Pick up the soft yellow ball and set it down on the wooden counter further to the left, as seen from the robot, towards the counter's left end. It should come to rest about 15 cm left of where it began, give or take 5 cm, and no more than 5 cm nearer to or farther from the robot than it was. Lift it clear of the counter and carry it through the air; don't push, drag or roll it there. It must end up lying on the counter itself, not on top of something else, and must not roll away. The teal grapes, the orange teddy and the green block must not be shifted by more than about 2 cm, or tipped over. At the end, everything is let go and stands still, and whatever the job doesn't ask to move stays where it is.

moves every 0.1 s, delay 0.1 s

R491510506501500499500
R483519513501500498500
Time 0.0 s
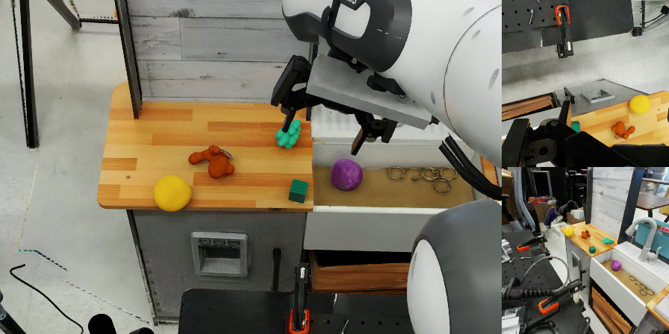C555 R522708404472595486405475520089e551598301

R474528519502500497500
R468534523501500496500
R467536525501500496500
R467535527501500496500
R469534530502500495500
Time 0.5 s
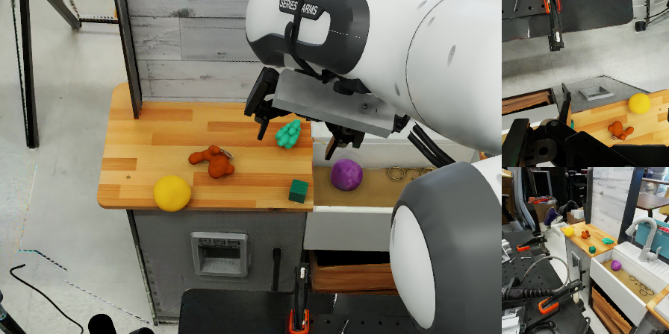C555 R514718408475596488404477518089e549599309

R470533531502500495500
R469533531502500495500
R469533531502501495500
R469534531502501496500
R469535531502501496500
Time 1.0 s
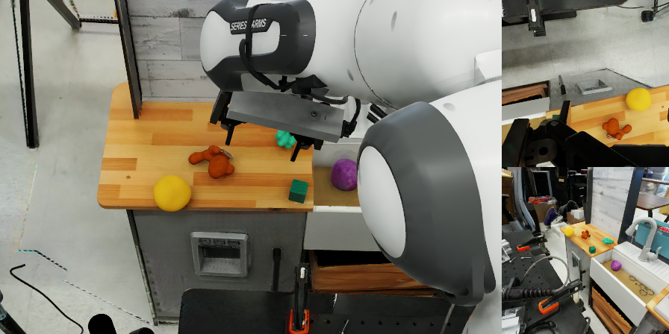C555 R503731416480597490403482517089e546603324

R469535530502500496500
R469535530502500496500
R468536530502500496500
R468536531502501496500
R468537531502501496500
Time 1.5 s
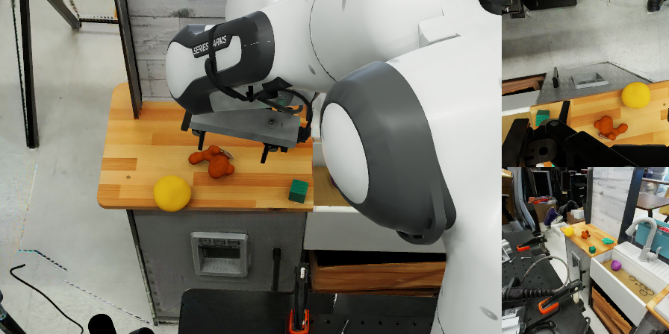C555 R493743423485599492402486516089e541609338

R469538531502501495500
R470539531502501495500
R471539531503501495500
R472539531503500495500
R473540531503500495500
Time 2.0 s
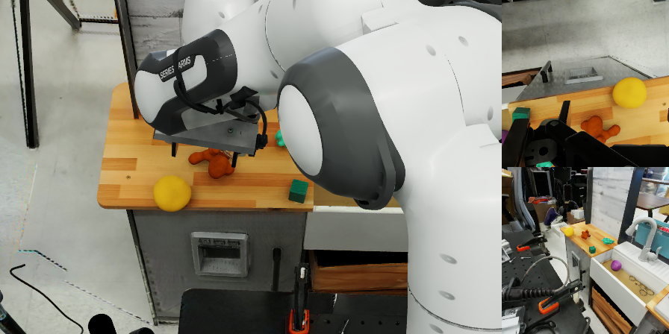C555 R482757430490599493402491515089e534619350

R474540531503500495500
R474541531503501495500
R475542531504501495500
R476540530504501496500
R482531525503501497500
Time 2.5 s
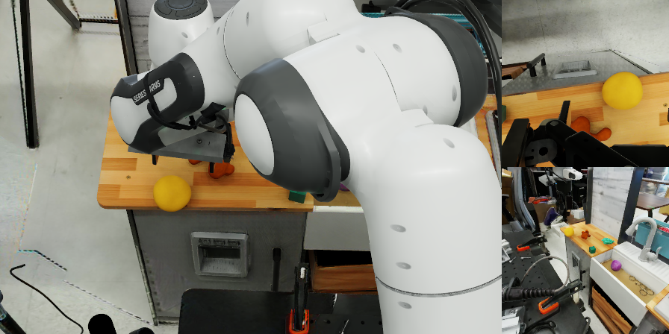C555 R473771437495600495401495514089e525631359

R485527522503501497500
R488522521503500497500
R490519519503500497500
R491517517503500497500
R492515515503501497500
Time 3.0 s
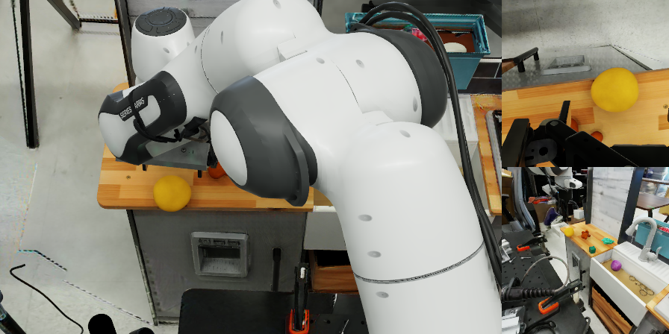C555 R469781441497600496401497514089e520641364

R493512514503501497500
R494511513502501497500
R495509513502501497500
R495509512502501498500
R496509511502501497500
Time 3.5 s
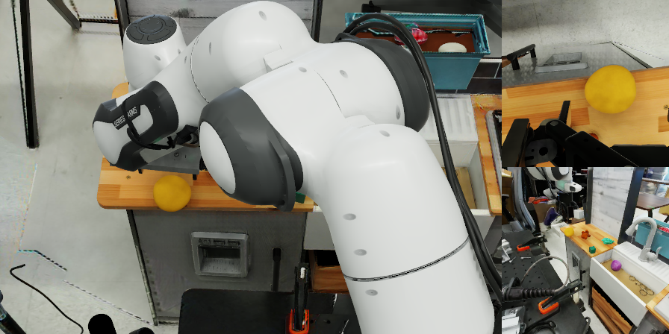C555 R466785443498600497401499514089e517646365

R498506510502501498500
R498503509
R499501508
R500499508
R500499507
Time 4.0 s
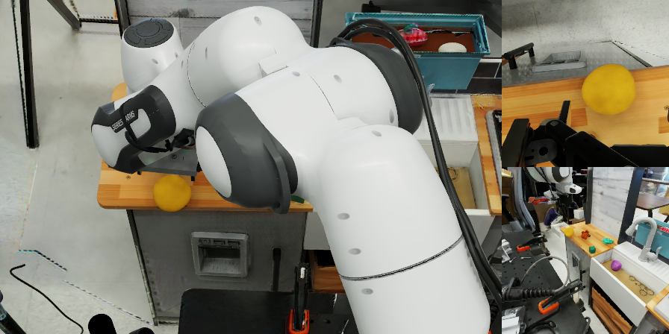C555 R466787444498600498401499514089e516648366

R500499507
R500499507
R500499507
R500500507
R500500506
R500500505
R500500504
R500500504
R500500504
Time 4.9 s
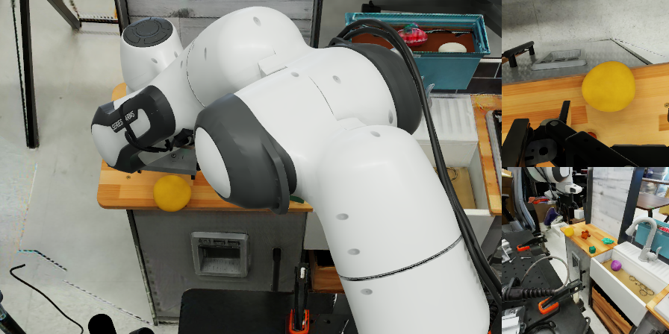C555 R466787445499600498401499514089e516648366

R499500504
R499500502
hold
hold
hold
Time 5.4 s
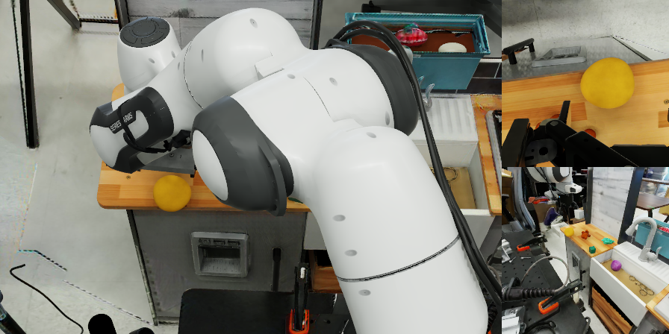C555 R465787446500600499401500515089e516649366

hold
R501513500
R501527500
R500539500
R499546502
R497543504
R497537505
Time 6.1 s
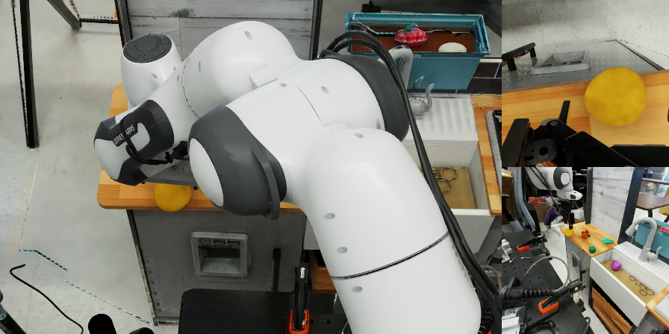C555 R466797444501600498401501515089e514655367

R496527506
R496518506
R496510506
R497505505
R497502505501499501460
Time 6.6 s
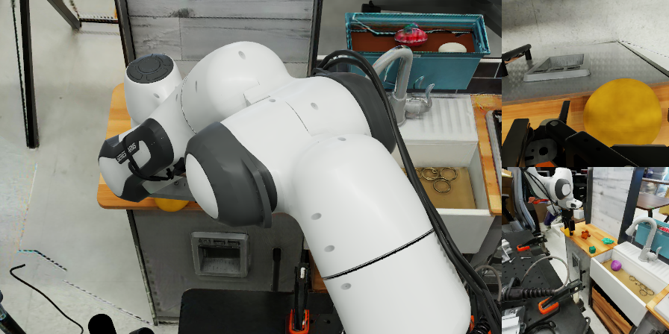C555 R466806445501600498401501515089e513663369

R498501504501499501460
R498501503501500501460
R499501502501500501460
R499501502501500500460
R499501501501500500460
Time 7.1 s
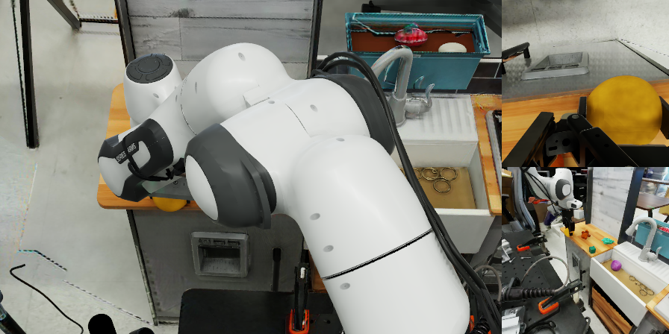C555 R466807445501600498401501515064e513663369

R499501501501500500460
R499501501501500501460
hold
hold
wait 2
R499490501
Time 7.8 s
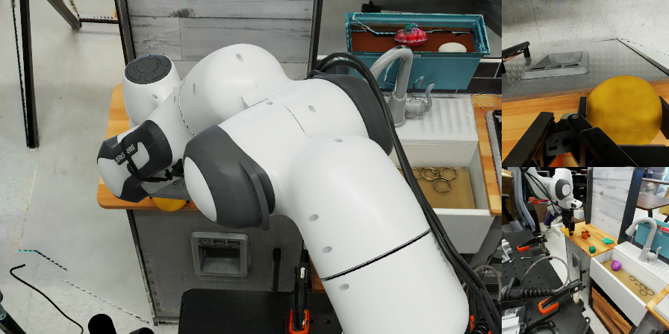C555 R466807445501600499401501514064e513663369

R499479500
R494461501
R490445500
R492451496
R497464490497500499490
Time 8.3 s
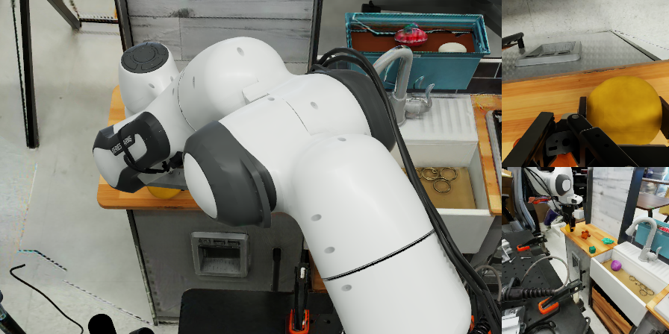C555 R463799449499600502401499514064e513661368

R502480485496500499490
R505491484496500499490
R506494485496500499490
R505494486496500499490
R504492488496500499490
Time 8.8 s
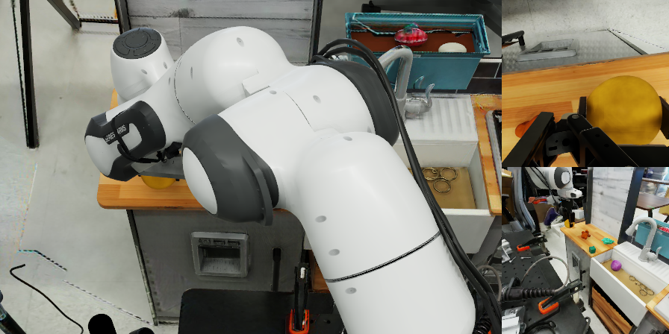C555 R462794449499600502401499514064e513656367

R504492489497500499490
R504492489497500499490
R504492489497500499490
R504492489497500499490
R504492489497500499490
R503492490497500499490
R502493492
R500495494
R499497496
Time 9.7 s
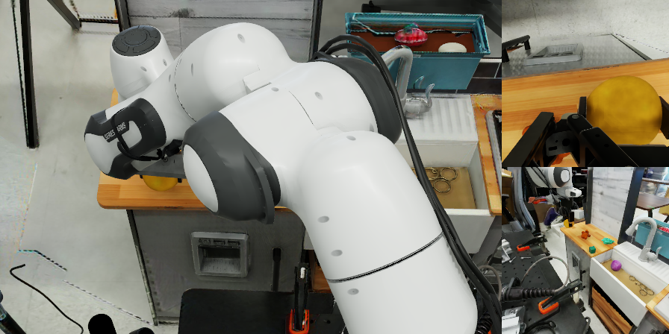C555 R463793447501600500401501514064e513655367

R499499496
R499500497
R499500498
hold
R498499499
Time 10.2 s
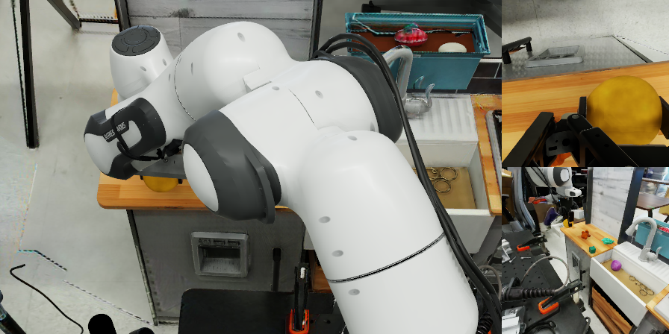C555 R463792446501600499401501514064e513654366

R498499499
hold
hold
hold
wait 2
R486497504
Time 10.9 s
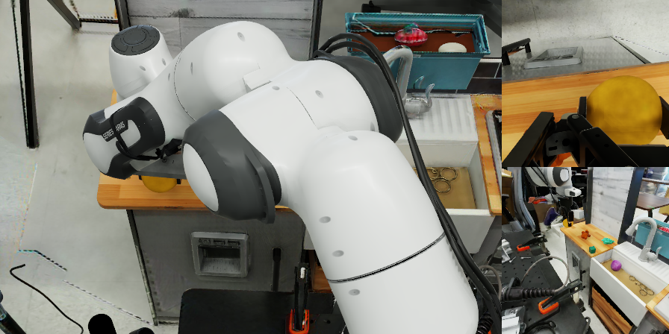C555 R462792446501600499401501514064e513654366

R472494507
R470494508
R461500513
R456509516
R452516519
R454529519
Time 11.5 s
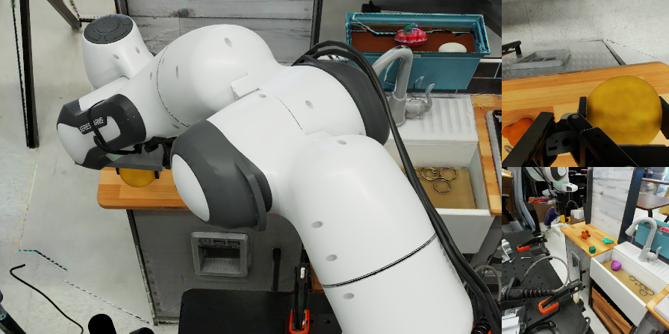C555 R452788446501600498401501513064e510657365

R460536519
R468539518
R474537518
R479532517
R484527516
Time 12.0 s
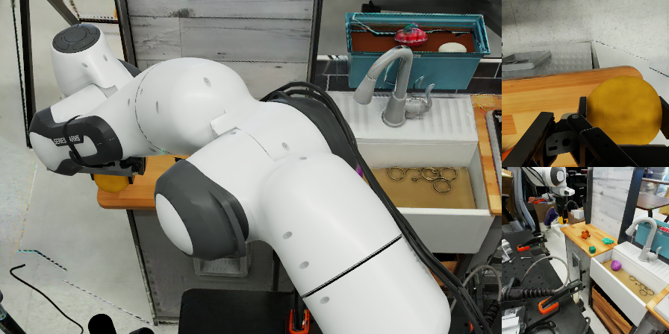C555 R441796448501600497401501513064e505671365

R487523514
R490521511
R492519510
R493519508
R493518508
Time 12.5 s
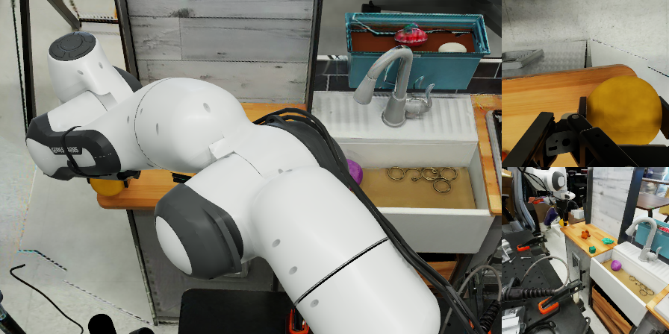C555 R438802450501600497401501513064e504681365

R494517507
R494514506
R495512506
R496509506
R496508505
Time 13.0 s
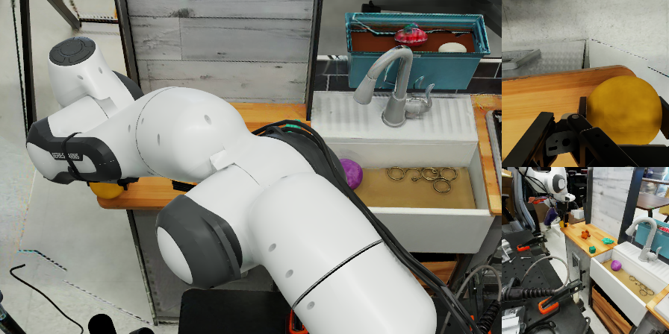C555 R437804451501600497401501513064e504686365

R497508505
R497508505
R497508504
R497508504
R497508504
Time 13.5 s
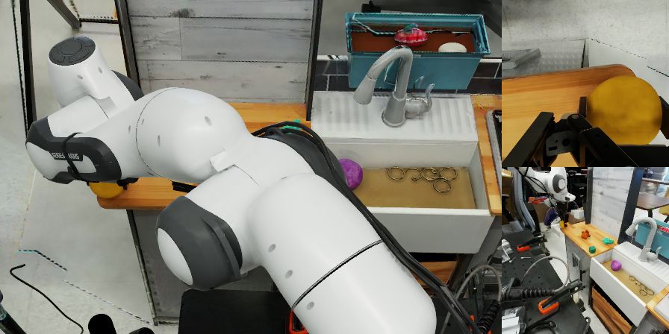C555 R437804451500600497401501513064e504686365

R497508504
R497508504
R497508504
R497508504
R497507505
R497503506
R498499506
R499498506
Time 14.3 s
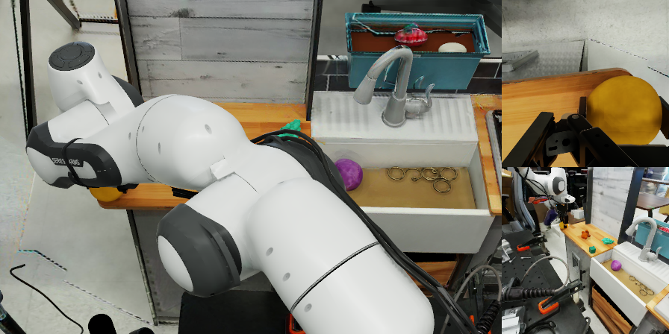C555 R437807451500600498401501514064e503689365

R500498505
R500498505
R500498504
R500498504
R501498504
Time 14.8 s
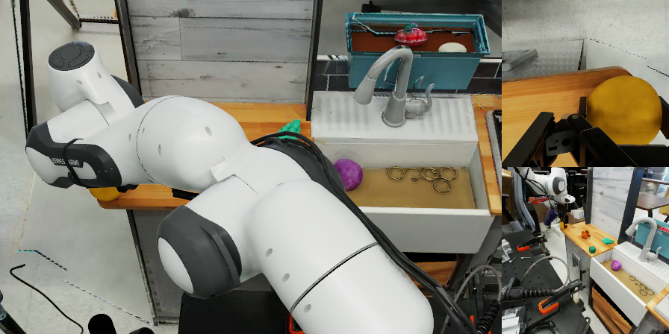C555 R436807451500600498401501514064e503690365

R501498504
R501498504
R501498504
R501498504
R501498504
R500499503
R500499502
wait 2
R499500501500500500526
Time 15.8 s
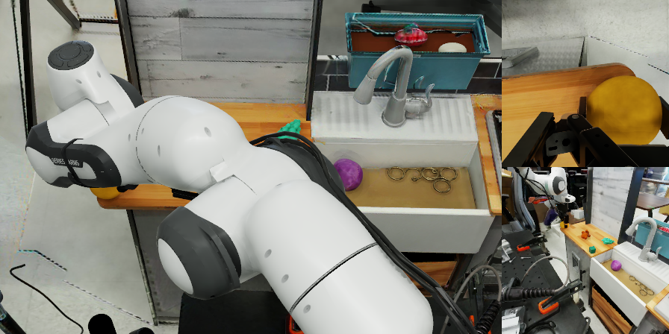C555 R437807452501600499401501514064e503690364

R499500501500500500526
R500500501500500500526
R500500500500500500519
R500499500500500500511
hold
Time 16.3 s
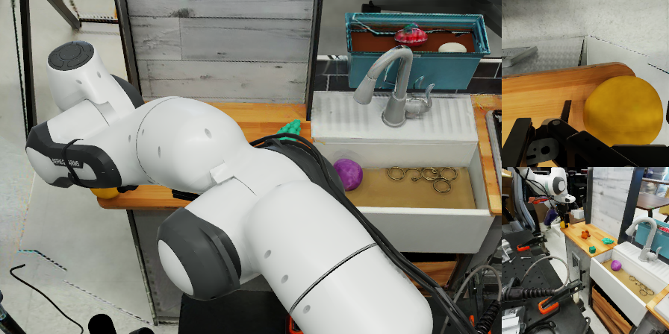C555 R437807452501600499401501514088e503690364

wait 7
R500487499
R500474499
R500454495
R502438490
R504428480
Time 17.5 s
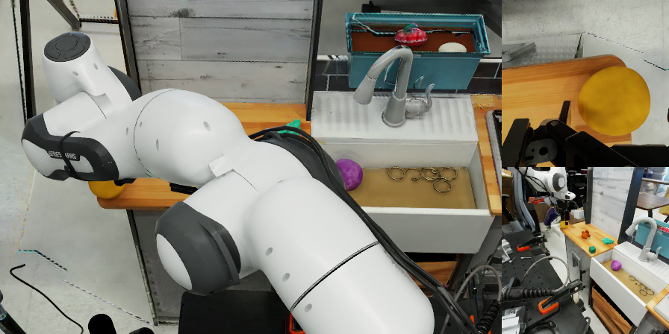C555 R435800453500600500401500514089e503685364

R506425471
R508446471
R511468474
R512488480
R511500485
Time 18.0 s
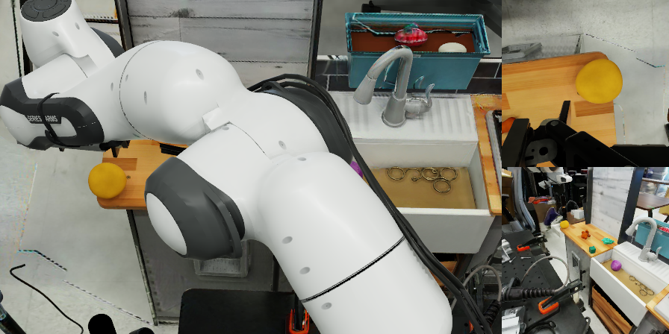C555 R434779450500600500401500514089e503664363

R508503489
R505502492
R503499493
R502497494
R502497495
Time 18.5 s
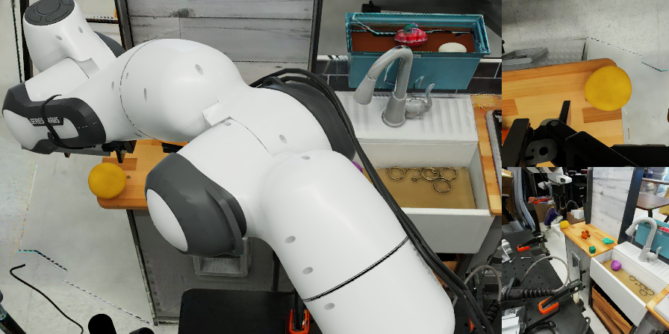C555 R436780448502600498401502514089e503662363

R502497495
R502497495
R501497495
R501497494
R502498494
R502499494
R502500494
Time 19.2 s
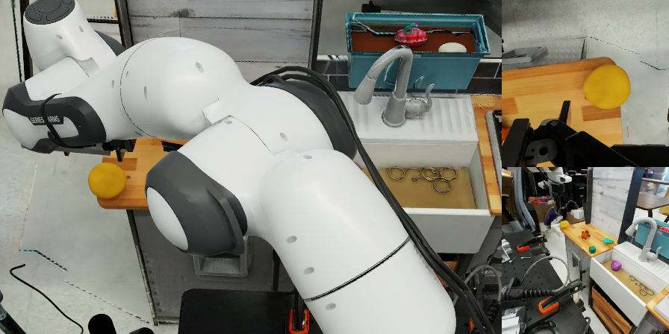C555 R436779448501600499401501514089e503661363

R502500494
R502500494
R502500495
R501500495
R501500495
R501501495
R501501495
R501501495
R501501495
R501501495
R501500495
R501499496
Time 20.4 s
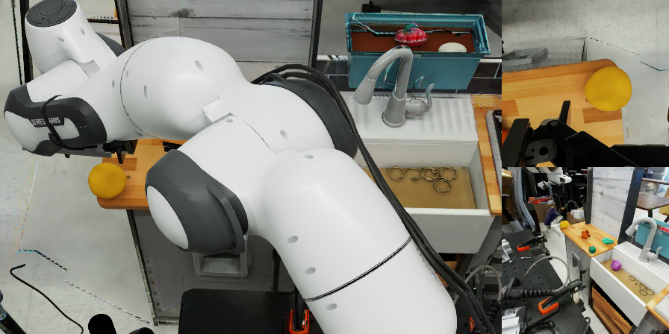C555 R436780447501600499401501514089e504661362

done
